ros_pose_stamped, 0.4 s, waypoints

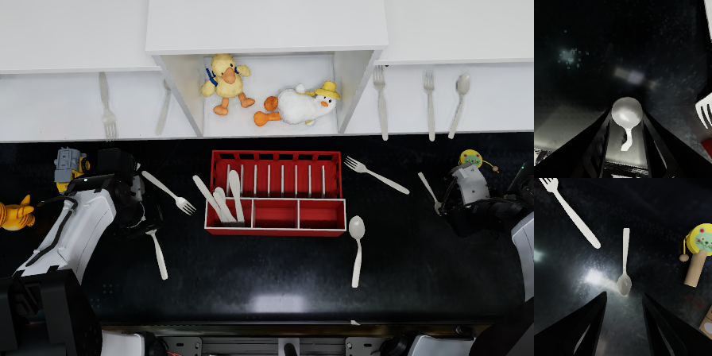R 298 -388 53, 30 13 -94, 38 -92 0, 43. L 269 281 13, -7 -3 -100, 36 -93 0, 36. Camera 147 -3 848, 27 2 -96, 0 -100 -2
right_pose: {position: {x: 0.2978, y: -0.3883, z: 0.0534}, orientation: {x: -0.967, y: -0.193, z: -0.163, w: 0.033}}
right_gripper: {position: 0.0426}
left_pose: {position: {x: 0.2690, y: 0.2810, z: 0.0134}, orientation: {x: 0.983, y: 0.181, z: -0.037, w: 0.007}}
left_gripper: {position: 0.0364}

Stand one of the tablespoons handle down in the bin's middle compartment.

right_pose: {position: {x: 0.2981, y: -0.3878, z: 0.0537}, orientation: {x: -0.967, y: -0.191, z: -0.162, w: 0.033}}
right_gripper: {position: 0.0432}
left_pose: {position: {x: 0.2713, y: 0.2794, z: 0.0491}, orientation: {x: 0.983, y: 0.178, z: -0.042, w: 0.008}}
left_gripper: {position: 0.0314}
